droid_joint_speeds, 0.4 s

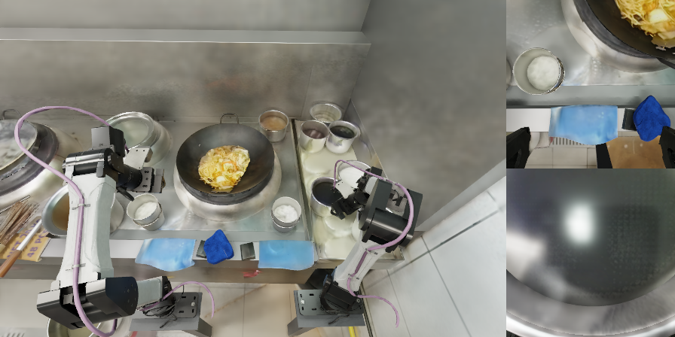R joints -28 108 65 -37 -16 -58, 341 -389 97, 27 17 -95, 53 -85 0, 90. L joints 12 74 90 -79 7 12, 276 299 366, 46 -2 -89, -3 -100 1, 90. Camera -128 -9 917, 64 -2 -77, -2 -100 1

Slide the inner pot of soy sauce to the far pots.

[0.00, 0.00, 0.00, 0.01, 0.00, 0.00, 0.00, 0.00, 0.00, 0.00, 0.00, 0.00, 0.00, 0.00]
